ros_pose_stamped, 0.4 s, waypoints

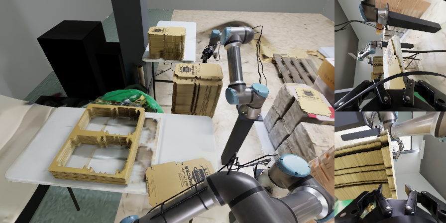R 357 -690 170, 39 92 -8, 14 3 99, 72. L 546 485 70, -30 -91 -27, 8 26 -96, 66. Camera 519 698 948, 7 -70 -71, -100 -10 0
right_pose: {position: {x: 0.3571, y: -0.6897, z: 0.1702}, orientation: {x: 0.188, y: 0.712, z: 0.670, w: 0.095}}
right_gripper: {position: 0.0720}
left_pose: {position: {x: 0.5457, y: 0.4851, z: 0.0701}, orientation: {x: -0.125, y: -0.787, z: 0.596, w: 0.097}}
left_gripper: {position: 0.0657}

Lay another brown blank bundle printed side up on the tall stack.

right_pose: {position: {x: 0.3879, y: -0.6967, z: 0.1602}, orientation: {x: 0.407, y: 0.762, z: 0.493, w: -0.104}}
right_gripper: {position: 0.0876}
left_pose: {position: {x: 0.5457, y: 0.4860, z: 0.0693}, orientation: {x: -0.123, y: -0.786, z: 0.598, w: 0.097}}
left_gripper: {position: 0.0658}
